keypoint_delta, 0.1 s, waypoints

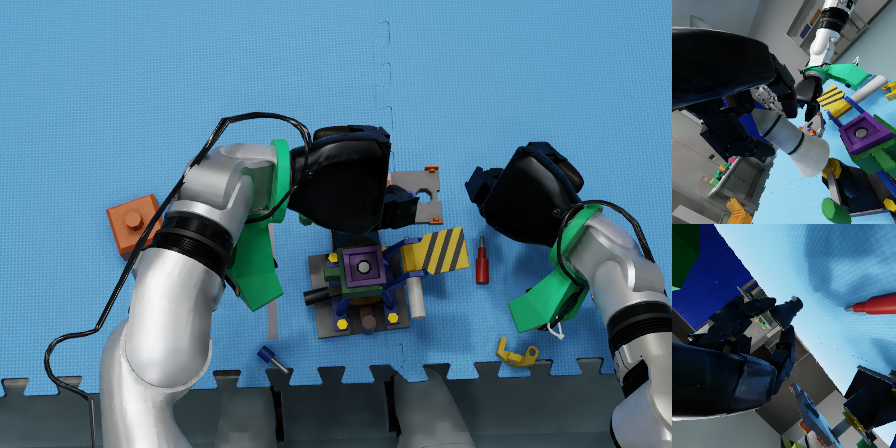R 201 965 342, 18 76 62, -96 0 27, 35, tips -3 60 135, -4 104 133, -43 38 56. L 25 856 302, 25 78 58, -91 -2 42, 49, tips 8 -57 135, 6 -112 137, -37 -38 67. Camera 1040, 0 96 29, 100 0 0

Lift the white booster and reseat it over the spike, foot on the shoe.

R500501499467499510534499491t500500500i500500500m500500500 L501499501485496509510498498t500501500i499497500
